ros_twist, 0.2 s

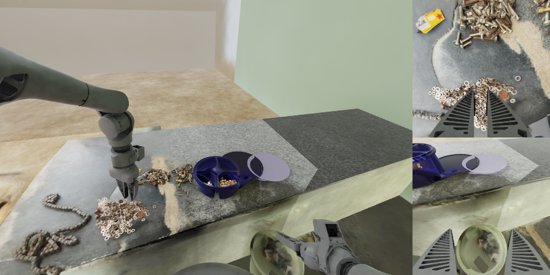R 352 -298 11, 71 1 -71, 1 -100 0, 119. L 482 343 60, -6 12 -99, -32 -94 -9, 26. Base. Camera 39 24 638, 84 0 -55, 0 -100 0

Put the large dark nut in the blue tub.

right_twist: {linear: {x: 0.000, y: 0.000, z: 0.000}, angular: {x: 0.00, y: 0.00, z: 0.00}}
right_gripper: {position: 0.119}
left_twist: {linear: {x: -0.213, y: 0.171, z: -0.009}, angular: {x: -0.07, y: 0.06, z: -0.17}}
left_gripper: {position: 0.026}
cmd_vel: {linear: {x: 0.000, y: 0.000}, angular: {z: 0.00}}
